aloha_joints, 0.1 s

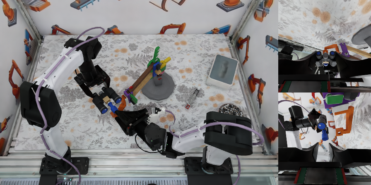R joints 77 90 23 61 37 104, 166 70 167, 77 64 -8, -17 7 -98, 39. L joints -19 104 94 -81 4 -56, 282 160 151, -5 -9 -99, 62 -79 4, 66. Camera -177 -3 948, 50 -1 -87, 0 -100 1
[-0.334, 1.819, 1.639, -1.412, 0.074, -0.980, 0.71, 1.350, 1.577, 0.407, 1.062, 0.643, 1.819, 0.42]

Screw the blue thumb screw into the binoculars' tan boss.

[-0.334, 1.819, 1.639, -1.412, 0.074, -0.980, 0.27, 1.331, 1.612, 0.410, 1.096, 0.634, 1.785, 0.42]
